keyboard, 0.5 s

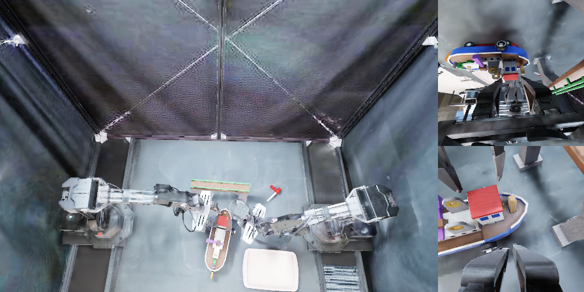R 103 1147 223, -50 83 25, 47 2 88, 3. L 10 1116 228, 49 87 -10, 20 0 98, 43. Camera 1251, 1 90 44, 100 -1 0

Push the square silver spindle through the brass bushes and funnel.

R> d34 r53 w28 k7 e11 j7 x1 L> d31 r37 w5 i5 e4 l5
